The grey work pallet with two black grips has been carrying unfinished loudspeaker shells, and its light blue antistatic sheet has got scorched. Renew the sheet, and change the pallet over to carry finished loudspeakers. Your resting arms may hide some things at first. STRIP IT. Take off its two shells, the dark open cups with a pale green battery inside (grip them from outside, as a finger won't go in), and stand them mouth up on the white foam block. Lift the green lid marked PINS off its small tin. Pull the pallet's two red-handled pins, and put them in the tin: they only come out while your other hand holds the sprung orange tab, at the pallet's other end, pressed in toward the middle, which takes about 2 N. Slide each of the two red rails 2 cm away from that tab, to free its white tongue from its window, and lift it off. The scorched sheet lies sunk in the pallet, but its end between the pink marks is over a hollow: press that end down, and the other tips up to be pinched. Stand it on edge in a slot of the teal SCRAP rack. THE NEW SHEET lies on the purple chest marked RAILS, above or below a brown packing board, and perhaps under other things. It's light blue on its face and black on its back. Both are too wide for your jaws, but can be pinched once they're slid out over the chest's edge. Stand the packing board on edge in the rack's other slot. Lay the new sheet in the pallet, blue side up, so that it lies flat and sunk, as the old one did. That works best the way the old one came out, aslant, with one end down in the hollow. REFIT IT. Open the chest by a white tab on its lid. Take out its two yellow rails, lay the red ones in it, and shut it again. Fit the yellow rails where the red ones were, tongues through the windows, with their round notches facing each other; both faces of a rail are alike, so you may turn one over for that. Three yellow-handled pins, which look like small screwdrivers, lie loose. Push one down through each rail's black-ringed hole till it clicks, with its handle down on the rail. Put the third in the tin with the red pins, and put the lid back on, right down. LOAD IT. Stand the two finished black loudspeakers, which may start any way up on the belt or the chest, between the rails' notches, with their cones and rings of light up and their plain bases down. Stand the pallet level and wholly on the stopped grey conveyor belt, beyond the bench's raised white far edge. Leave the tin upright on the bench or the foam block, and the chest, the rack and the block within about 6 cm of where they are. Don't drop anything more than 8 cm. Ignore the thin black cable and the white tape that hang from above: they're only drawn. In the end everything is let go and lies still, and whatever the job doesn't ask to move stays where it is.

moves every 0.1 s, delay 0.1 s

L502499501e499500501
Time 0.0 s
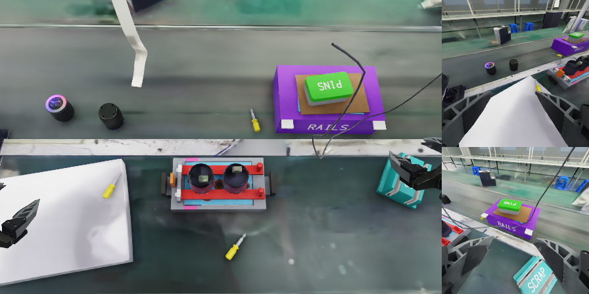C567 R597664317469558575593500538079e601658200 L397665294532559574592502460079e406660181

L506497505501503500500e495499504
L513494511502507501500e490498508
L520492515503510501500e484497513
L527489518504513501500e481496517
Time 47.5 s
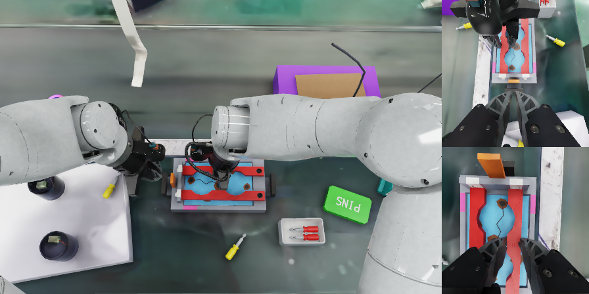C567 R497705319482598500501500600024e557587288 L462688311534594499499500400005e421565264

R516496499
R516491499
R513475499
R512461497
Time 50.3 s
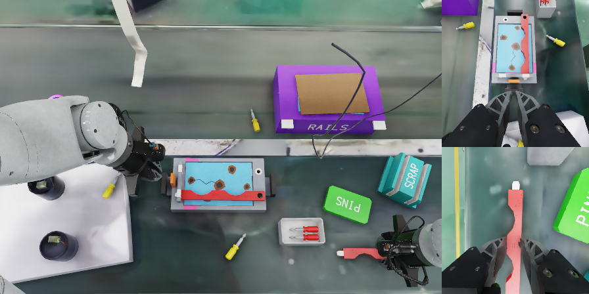C567 R595713268482598500501500600025e603578232 L462688311534594499499500400005e421565264

hold
hold
hold
hold
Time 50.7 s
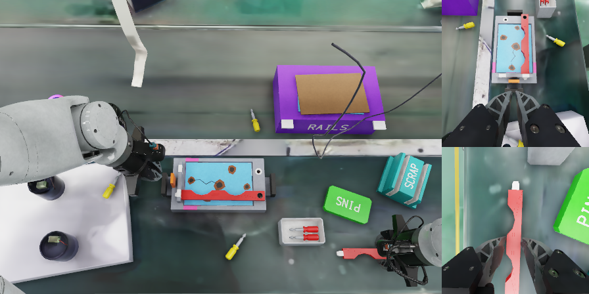C567 R595713268482598500501500600031e603578232 L462688311534594499499500400005e421565264

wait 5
R501492500
R503485500
R491476506500500501509
R478470511501500502509
R459471519502500504506
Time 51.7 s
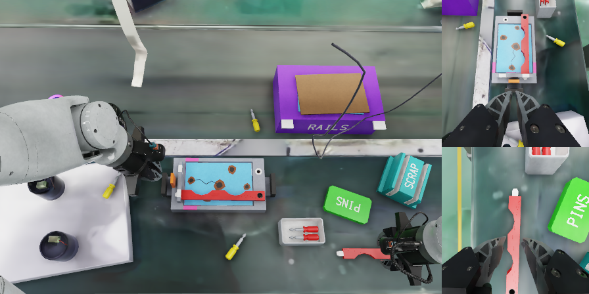C567 R593707269481598499501501600036e600575231 L462688311534594499499500400005e421565264

R447475523501500506500
R439481525501499507500
R439486526501499506500
R436493523501498507500
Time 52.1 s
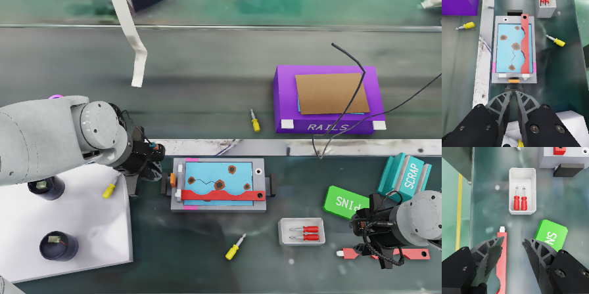C567 R572698277474596500503500600039e599573231 L462688311534594499499500400005e421565264

R435497523501498507500
R435499523500499507500
R434500523500499508500
R435500523500499508500
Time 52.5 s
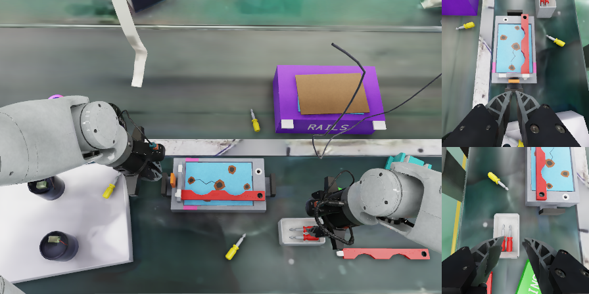C567 R546696287465594501502500600039e603581241 L462688311534594499499500400005e421565264

R436501522500499507500
R437502521500499506500
R437503520499499506500
R442503519499498506500
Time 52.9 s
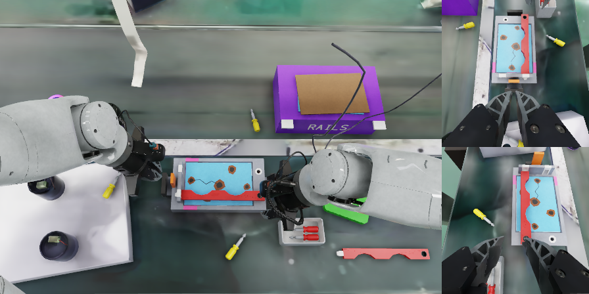C567 R520696296456590502503499600039e599587260 L462688311534594499499500400005e421565264

R448502517500498505500
R464502512500499503500
R477501507
R489501503
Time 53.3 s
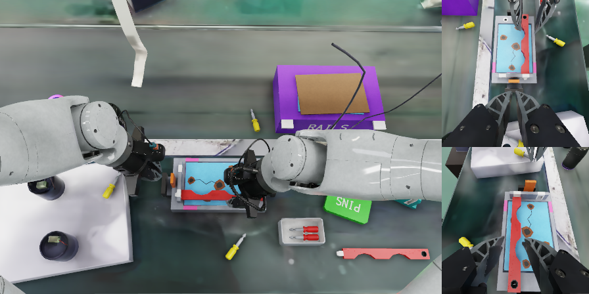C567 R503696302451587501502500600039e589589274 L462688311534594499499500400005e421565264

R496501501
hold
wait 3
R497504500
R495508500
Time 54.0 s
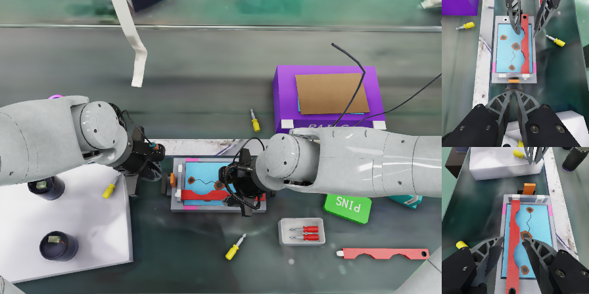C567 R501697303451587501502500600039e586590276 L462688311534594499499500400005e421565264

R491515499
R489520499
R490518498
R492513499
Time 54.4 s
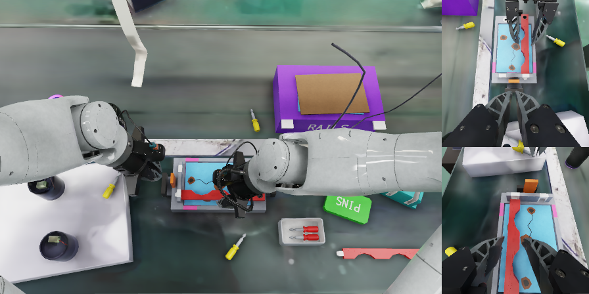C567 R497702303451587501502500600039e583592280 L462688311534594499499500400005e421565264

R496506500500500501473
R499502499500500501473
R500501500500500500483
R500501500500500500489
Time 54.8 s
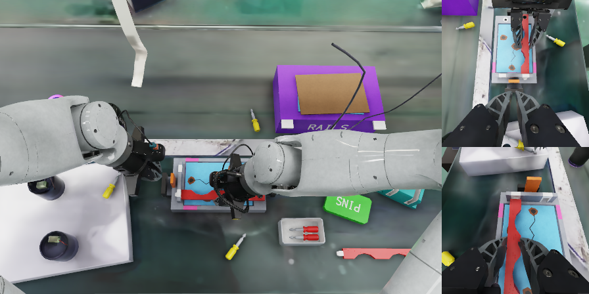C567 R496705303450587501502500600024e582594282 L462688311534594499499500400005e421565264

R500500499500500500489
R501501499500500500489
R500501500
R500501499
R500500499
R501500500
R506500499 L507500500501500502496
R512500499 L514500500501500505500
R515496499 L528502498500501510500
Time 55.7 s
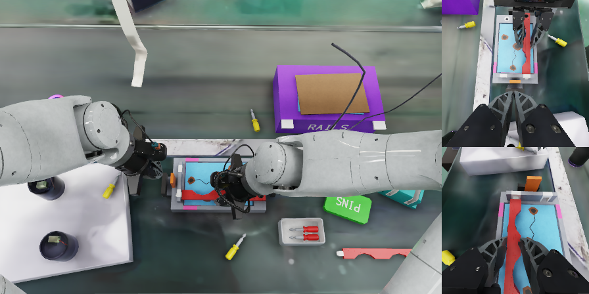C567 R497705303450587501501500600024e583594281 L464688311532595500500500400000e423564265

R515492499 L537505499500501515500
R518480496 L531508499500502512500
R521470492 L521511499501503507500
R538478483 L508508500500501503500
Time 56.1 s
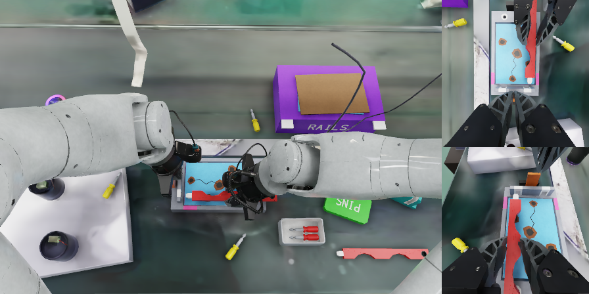C567 R504700301450587500501501600024e589592274 L475690311516599500500500400000e437563269

R554491475 L504503499
R561498469
R560497469
R559497470
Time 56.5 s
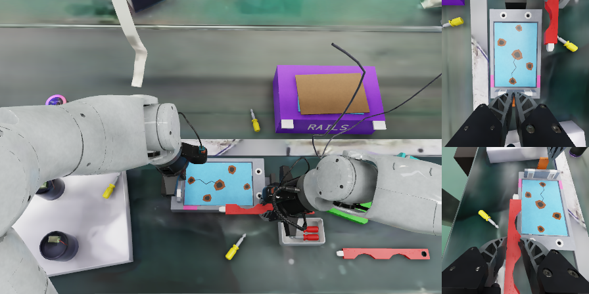C567 R526697291451587500500500600024e604589253 L476691311514599500499500400000e439564270

R558496472e504481438
R560496472e485461454
R566497471
R567501470
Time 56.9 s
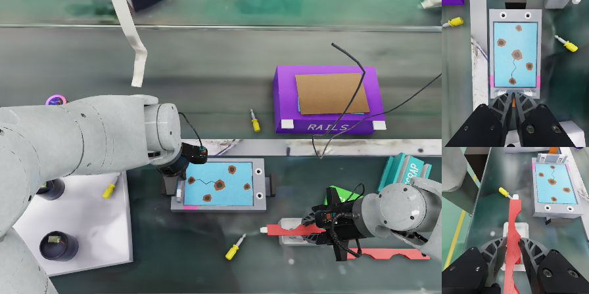C567 R550696278449586500500500600024e607583231 L476691311514599500499500400000e440564270

R567504469
R565511468
R563516469
R556519472
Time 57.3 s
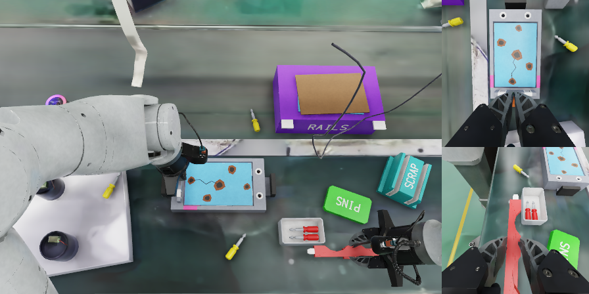C567 R576699267450586501500499600024e602576224 L476691311514599500499500400000e440564270

R550520475499501500490
R533519483
R519518490
R506518495
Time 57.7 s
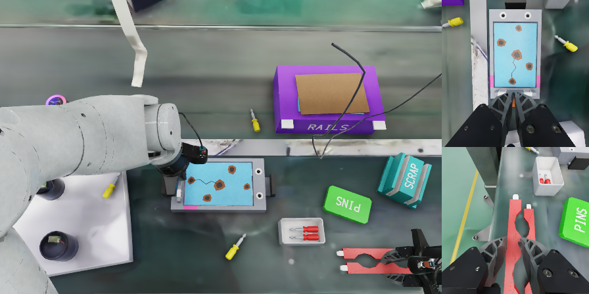C567 R593706259450587500501500600024e605581224 L476691311514599500499500400000e440564270

R501518498
R498513499
R499509499
R500504499500499500514
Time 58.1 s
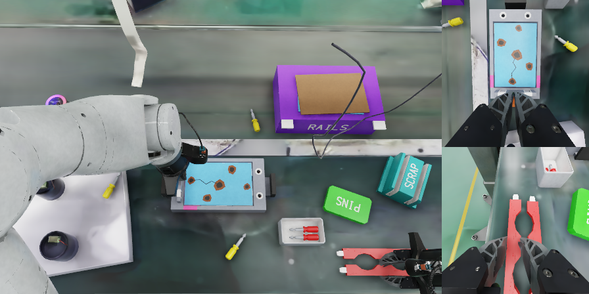C567 R594712258450587500501500600024e608586224 L476691311514599500499500400000e440564270

R499502499500500500507
hold
hold
hold
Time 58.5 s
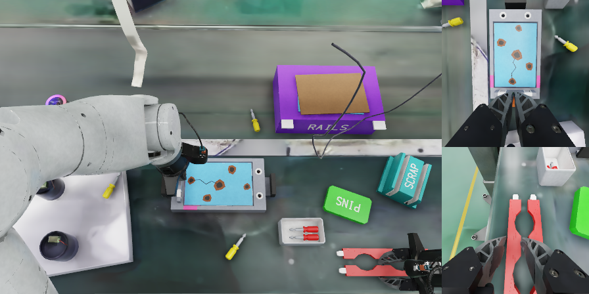C567 R594713258450587500501500600031e609586225 L476691311514599500499500400000e440564270

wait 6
R504493500
R509485500
R497474510498508502500
R481467521496516504500
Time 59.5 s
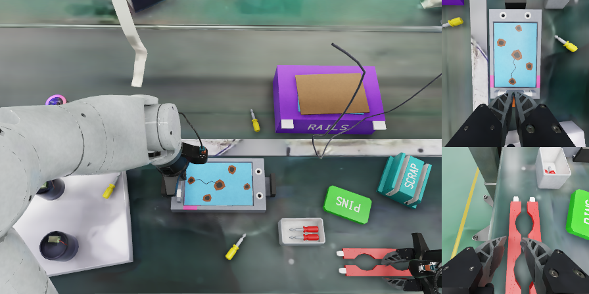C567 R595709259449586501504501600031e607583224 L476691311514599500499500400000e440564270

R462467528495521507500
R452469532494525508500
R443481533489525512493
R440491535485524516493
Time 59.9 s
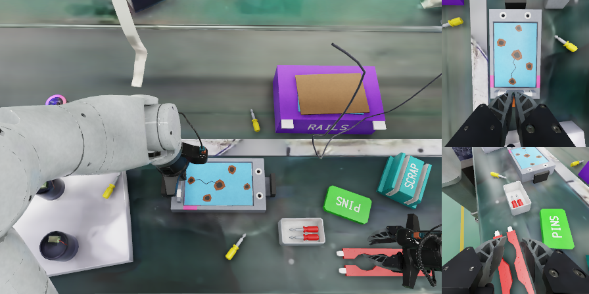C567 R579696271442581513538512592030e602577225 L476691311514599500499500400000e440564270

R438498536482524520500
R437499537481524522500
R438499537480523523500
R440499537480522523500
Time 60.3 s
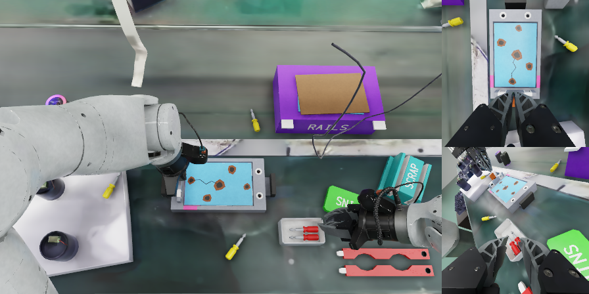C567 R554695286428567517560548564025e609588230 L476691311514599500499500400000e440564270

R445498535479520524500
R447497533477519526500
R453498532479518525500
R456497530481517524500
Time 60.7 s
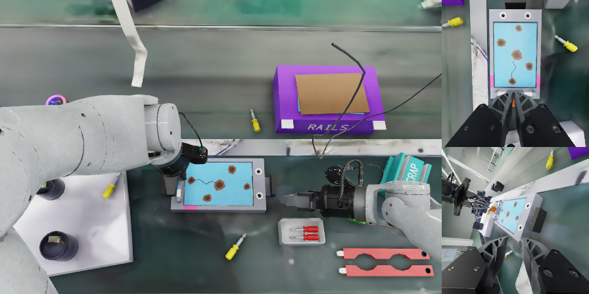C567 R532695298415548521552582524025e616616230 L476691311514599500499500400000e440564270

R468496522486512518500
R479495516492507512500e490545494
R492498509497504505500e494522496
R498498504
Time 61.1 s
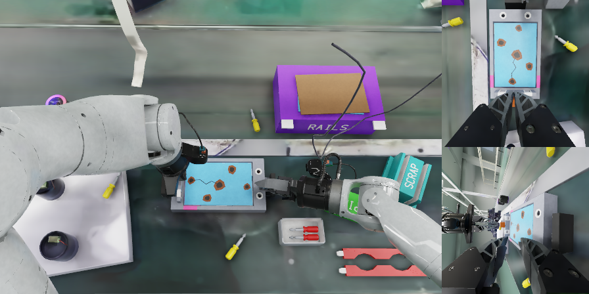C567 R520694306410534526535594500025e615641227 L476691311514599500499500400000e440564270

hold
hold
hold
L504506499
L508513498
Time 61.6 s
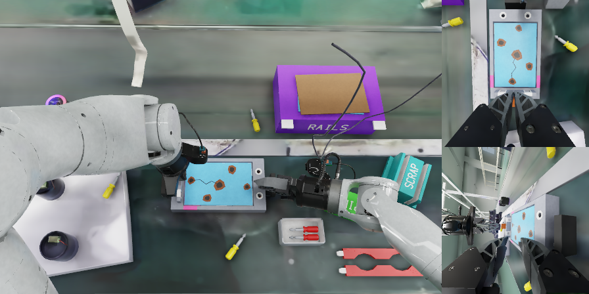C567 R520694306410533527534594500025e614642226 L476692311514599500499500400000e440565271

L508524498
L505531498
L503529498
L501522499
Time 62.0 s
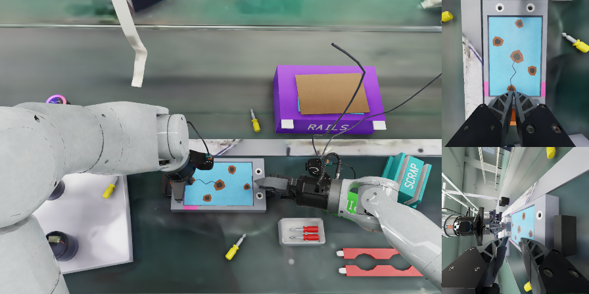C567 R520694306410533527534594500025e614642226 L479701311514599500499500400000e443569277

L500515500
L499511500
L499506500
L499502501
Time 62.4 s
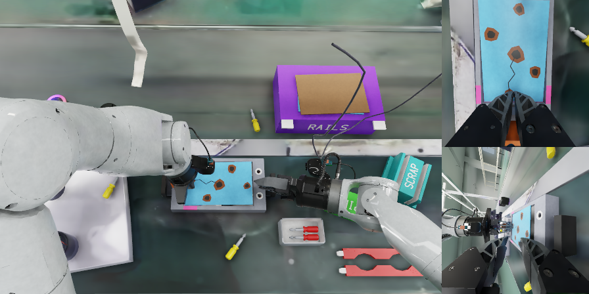C567 R520694306410533527534594500025e614642226 L480707311514599499499500400000e444573280

hold
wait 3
L499501500
L499502500
L499503500
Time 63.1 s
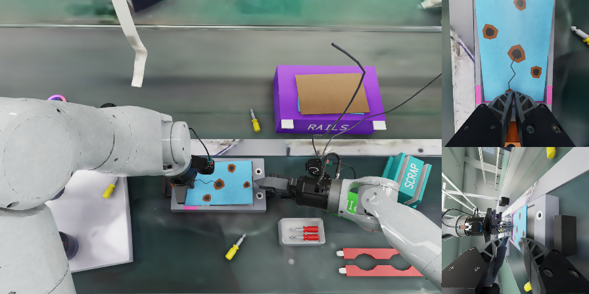C567 R520694306410533527534594500025e614642226 L479707311514599500499500400000e444573281

L500503500
L500502500
L500502500
L500502500
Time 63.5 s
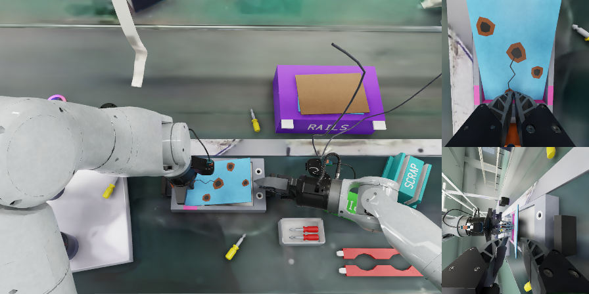C567 R520694306410533527534594500025e614642226 L479708311514599500499500400000e444574281

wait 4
L500499500
L500498500
hold
hold
hold
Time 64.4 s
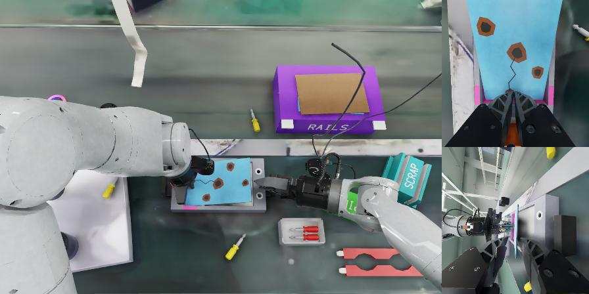C567 R520694306410533527534594500025e614643226 L479708311514599500499500400000e444574281

hold
R495503502500499502500
R491506503500499503500
R483509506500500504500
R478511508500500504500
R480508507
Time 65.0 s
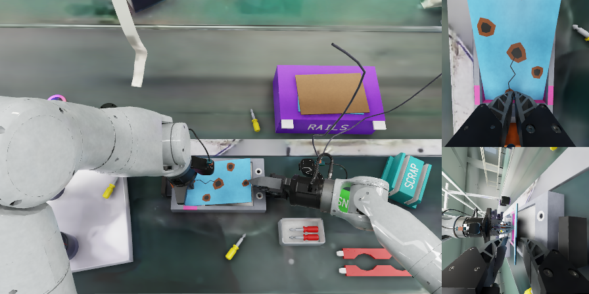C567 R515697307408530526531595500025e611650226 L479708311514599500499500400000e444574281

R485504506
R492501503500500500475
R497501501500500500475
R499500501500500500488
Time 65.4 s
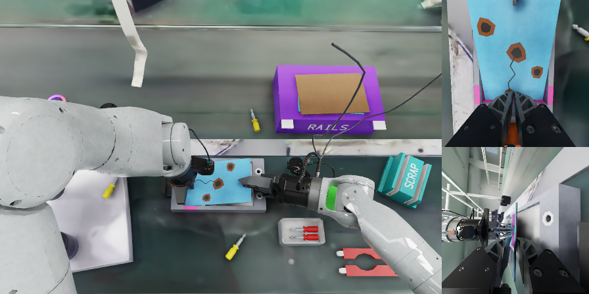C567 R510699309408528526529596499008e608657228 L479708311514599500499500400000e444574281

hold
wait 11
R503492500 L500493500
R506485500 L499487500
R519475496500500499498 L496472500
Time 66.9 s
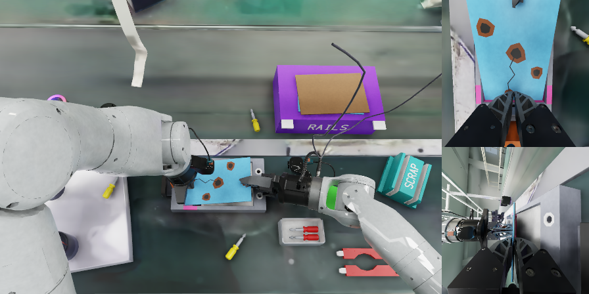C567 R511697309408528526529596499003e609654228 L480706311515599500499500400000e443572279

R531469493500501498498 L491459499
R550473492499503490498 L476462502
R557486490496503484498 L463471504
R539498490496501485498 L472486503
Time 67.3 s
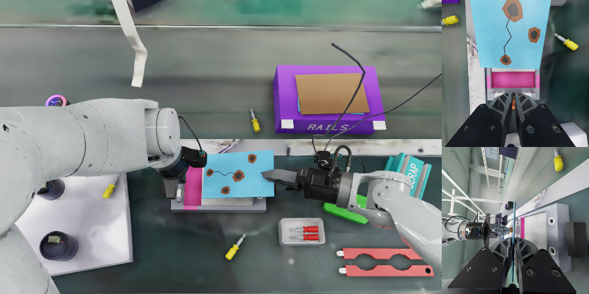C567 R525683309410531530532595497003e616628228 L474692310515599499498499400000e439565271

R546497491494502481498 L483492502
R560486494493505478498e467405502 L486494500
R571478499494507473498 L489496501
R570476498494507474498 L495499501
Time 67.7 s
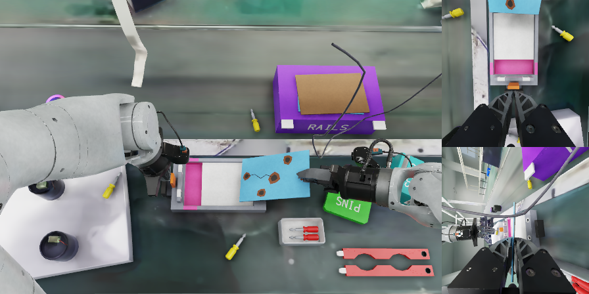C567 R545678307422555531554583487003e608588234 L467689311515599500499500400000e435562266

R571476499495507474498 L497500500
R572476500495508474498 L498500500
R572474499494508475498
R572473499494507475498
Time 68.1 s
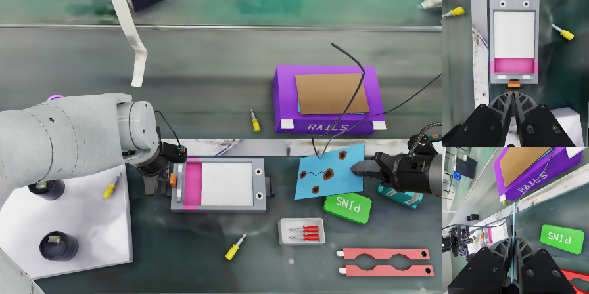C567 R572668306449579533576560475003e592567228 L466689311514599500499500400000e434562266

R572474500494507475498e460473510
R571474499494508475498e460477517
R572475497493508474498
R572474496493508475498
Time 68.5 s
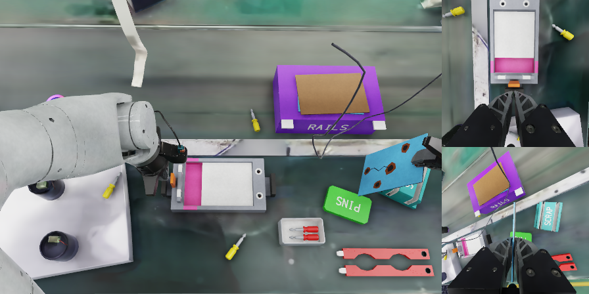C567 R599658307481593530588530463003e578557231 L466689311514599500499500400000e434562266

R561489500494506479498
R551505503494505481498e485500537
R529517503495503489498e489502534
R514519501496501494498
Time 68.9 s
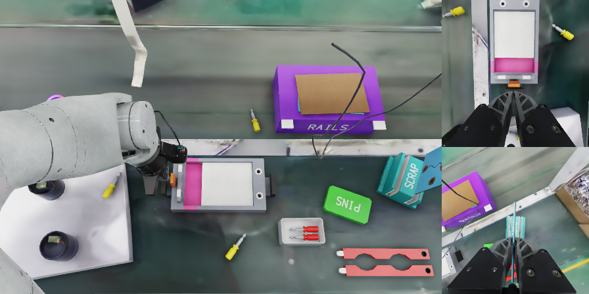C567 R620655309508596525589505454003e572555239 L466689311514599500499500400000e434562266

R506512499498501497498
R503504498
R503500499
R504499499
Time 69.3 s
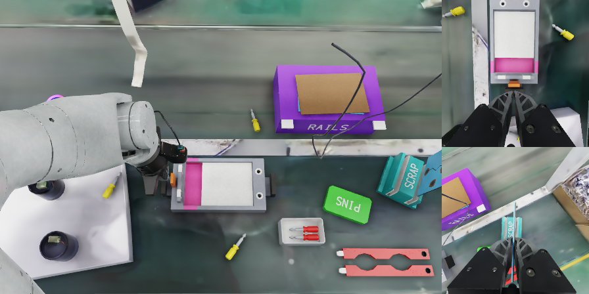C567 R622659309511597524588502453003e571556244 L466689311514599500499500400000e434562266

R504499499
R503499500
hold
hold
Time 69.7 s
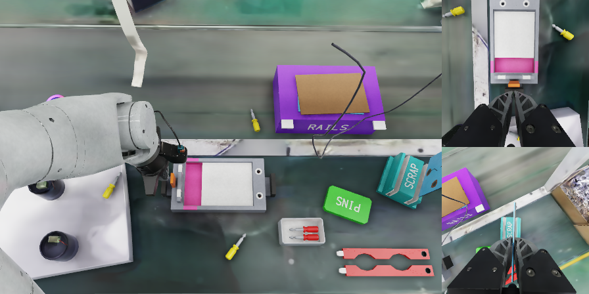C567 R622659309512597523588500453003e571556244 L466689311514599500499500400000e434562266

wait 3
R500504499
R500508499
R499513498
R499516498
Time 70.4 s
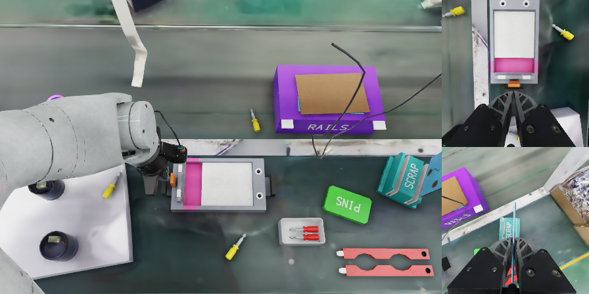C567 R623661309513596523588499453003e571556245 L466689311514599500499500400000e434562266

R498522498
R498527499
R498527498
R498525498
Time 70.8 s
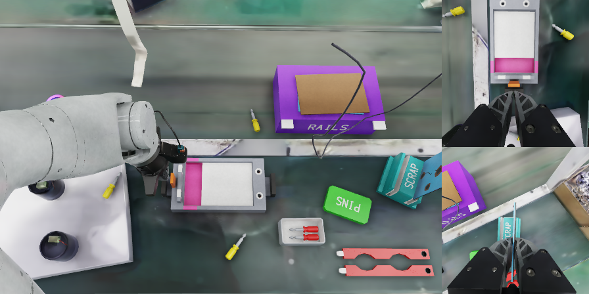C567 R623669309513596524588499453003e573558248 L466689311514599500499500400000e434562266

R498517498
R498511498
R499505499500500501514e507502497
R499503499500500501514e506502496
